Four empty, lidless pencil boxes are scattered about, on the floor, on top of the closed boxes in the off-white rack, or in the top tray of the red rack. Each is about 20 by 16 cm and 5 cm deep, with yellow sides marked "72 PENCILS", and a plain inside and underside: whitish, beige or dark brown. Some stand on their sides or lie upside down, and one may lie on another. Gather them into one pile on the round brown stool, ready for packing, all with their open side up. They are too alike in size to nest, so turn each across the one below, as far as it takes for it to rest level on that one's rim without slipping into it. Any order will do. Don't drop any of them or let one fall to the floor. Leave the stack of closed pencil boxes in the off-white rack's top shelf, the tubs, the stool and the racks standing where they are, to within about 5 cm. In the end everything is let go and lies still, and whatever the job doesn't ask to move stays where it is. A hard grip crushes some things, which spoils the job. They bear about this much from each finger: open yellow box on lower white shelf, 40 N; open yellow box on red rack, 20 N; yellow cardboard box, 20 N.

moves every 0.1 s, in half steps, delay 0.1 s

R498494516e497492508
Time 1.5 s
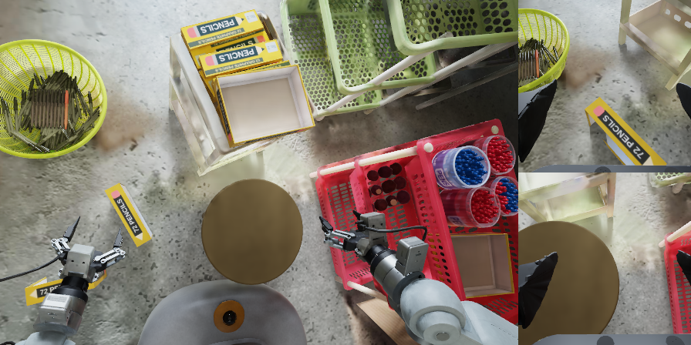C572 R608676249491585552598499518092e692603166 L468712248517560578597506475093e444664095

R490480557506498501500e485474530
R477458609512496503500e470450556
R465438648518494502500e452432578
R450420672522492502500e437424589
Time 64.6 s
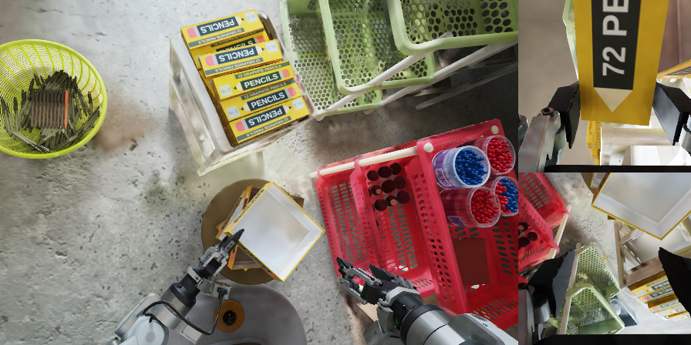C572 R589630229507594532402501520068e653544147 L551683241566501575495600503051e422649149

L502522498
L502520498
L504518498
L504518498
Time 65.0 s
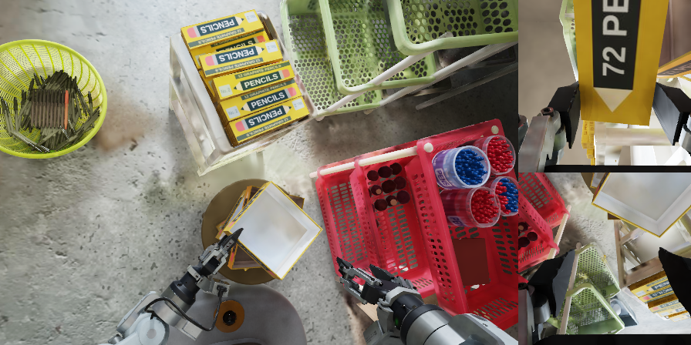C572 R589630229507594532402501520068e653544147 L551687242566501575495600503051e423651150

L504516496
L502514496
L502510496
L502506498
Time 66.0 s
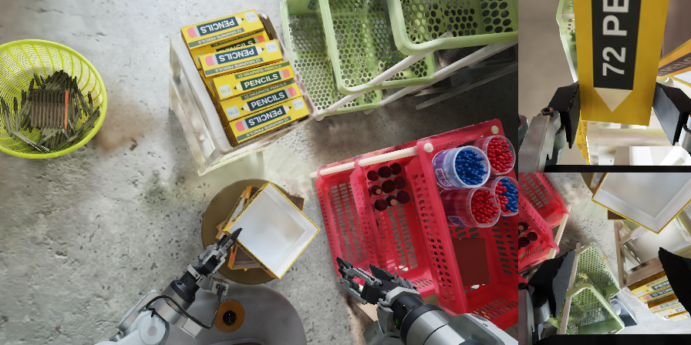C572 R589630229507594532402501520068e653544147 L551690241566501575495600503051e423652150

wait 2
L500508500
L500514500
L498516502
L498510502
L500504500500500502518
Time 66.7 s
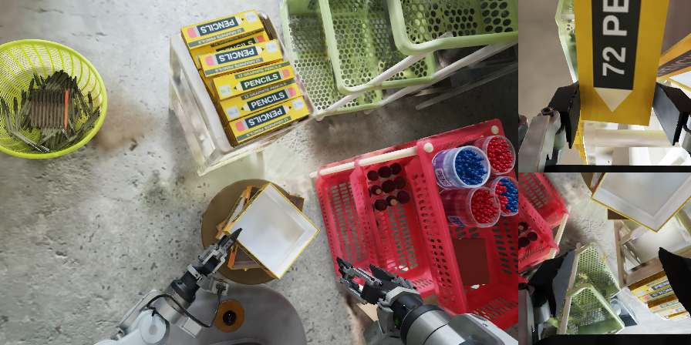C572 R589630229507594532402501520068e653544147 L551691241566500575496600503051e424653151

L500504500500500502518
L498504500500500500514
L498502500500500500505
L498504502
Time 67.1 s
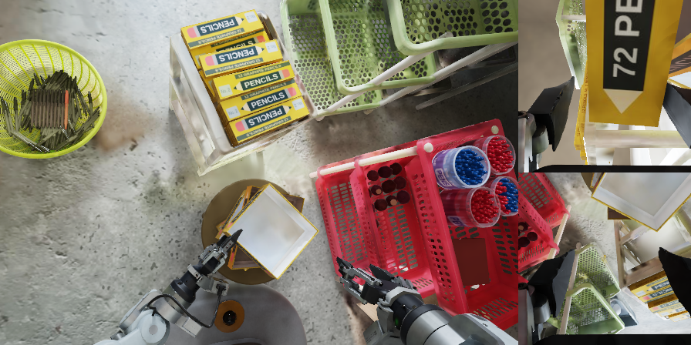C572 R589630229507594532402501520068e653544147 L551691241566500575495600504067e424653151

hold
hold
L486500485
L473500471
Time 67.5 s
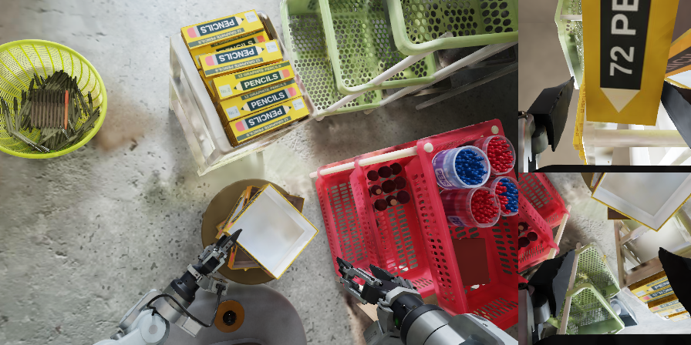C572 R589630229507594532402501520068e653544147 L551692241566500575495600504067e423652150

L461502454
L456500446
L454500443
L458500446
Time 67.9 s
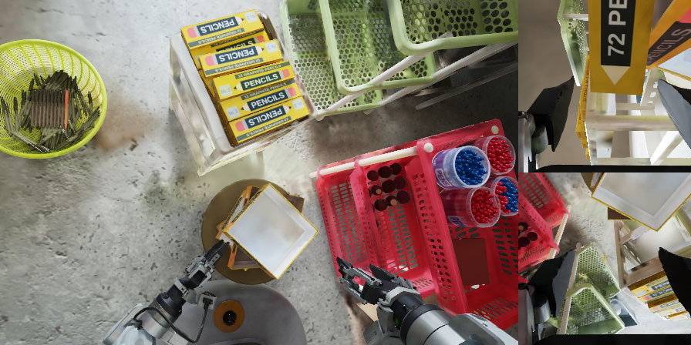C572 R589630229507594532402501520068e653544147 L543692232566500575495600504067e420644145

L474500465
L479500472
L479496472
L477500470
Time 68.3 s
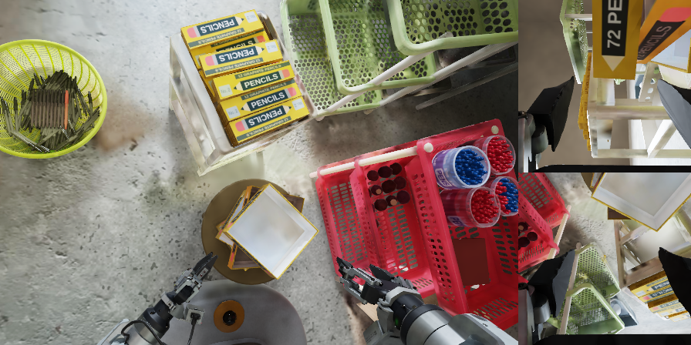C572 R589630229507594532402501520068e653544147 L536692225566500575495600504067e418637142

L483500476
L490500483
L493498487
L491498487
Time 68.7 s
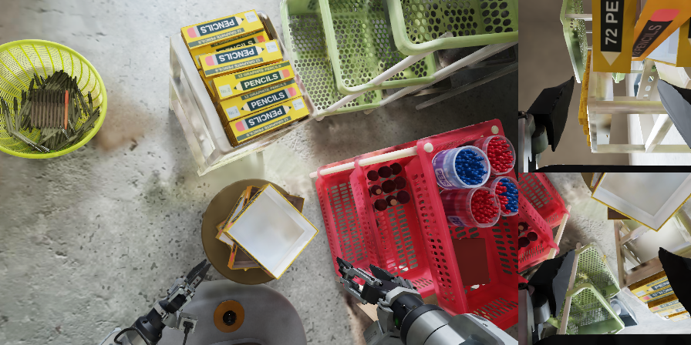C572 R589630229507594532402501520068e653544147 L533692222566501575495600503067e418632140

L491498487
L491498487
L491498487
L493500487
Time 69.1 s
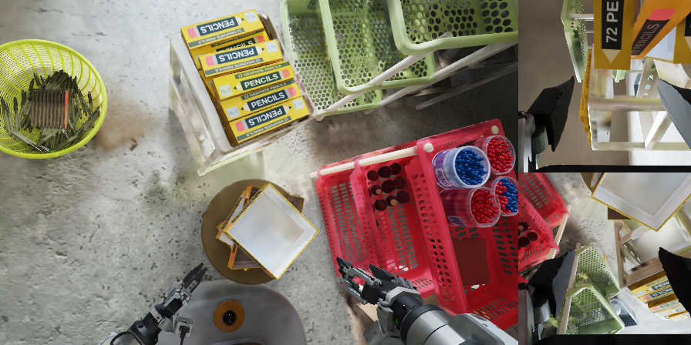C572 R589630229507594532402501520068e653544147 L531692219566501575495600504067e417630139

L497500492
hold
hold
hold
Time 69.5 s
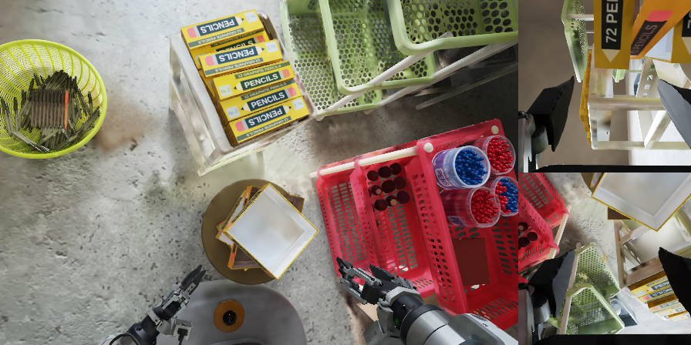C572 R589630229507594532402501520068e653544147 L530692218566501575495600503067e417629139

hold
hold
hold
hold
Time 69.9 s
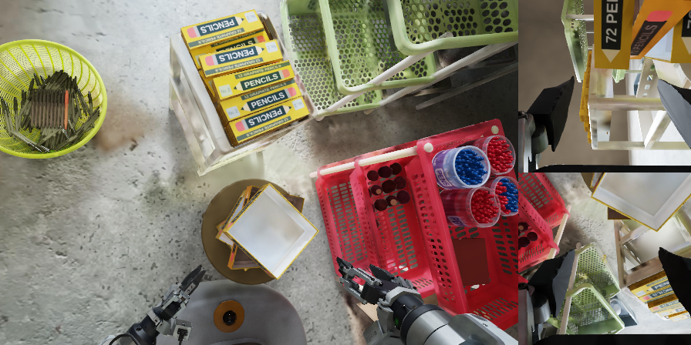C572 R589630229507594532402501520068e653544147 L530692218566501575495600503067e417629139

hold
hold
hold
hold
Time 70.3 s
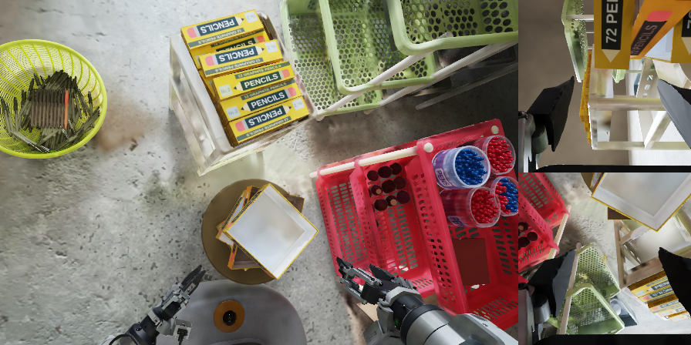C572 R589630229507594532402501520068e653544147 L530692218566501575495600504067e417629139

hold
hold
hold
hold
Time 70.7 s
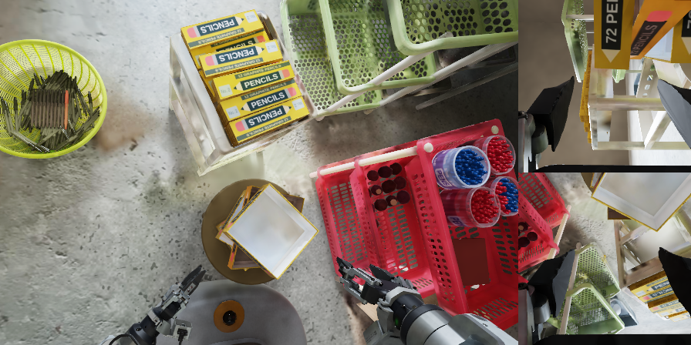C572 R589630229507594532402501520068e653544147 L530692218566501575495600504067e417629139

done
